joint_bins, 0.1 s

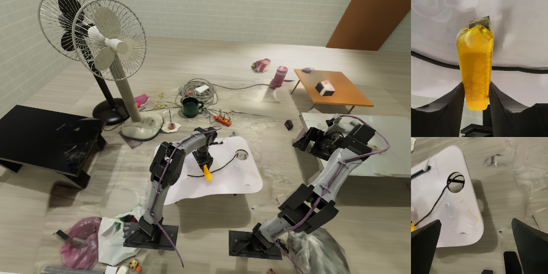R joints -45 94 102 -62 -43 -16, 336 -410 548, 78 18 -59, -6 -93 -36, 87. L joints -28 123 98 -65 1 -57, 328 19 305, -1 -1 -100, 49 -87 0, 28. Camera -129 11 1126, 64 2 -77, 7 -100 3

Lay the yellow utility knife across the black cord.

128 128 128 128 128 128 255 128 128 124 132 128 128 34
